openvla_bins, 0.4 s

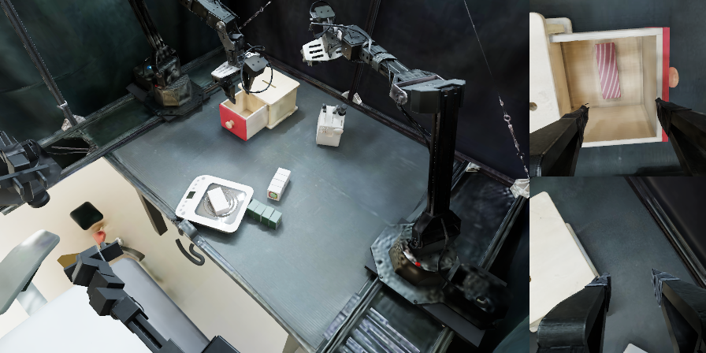R 159 -364 1078, -23 -4 97, 94 -26 21, 31. L -76 -249 1056, 13 72 68, -67 57 -48, 51. Camera 794, 1 -63 -77

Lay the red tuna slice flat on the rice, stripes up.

128 128 128 128 128 128 121 132 126 129 126 131 128 78
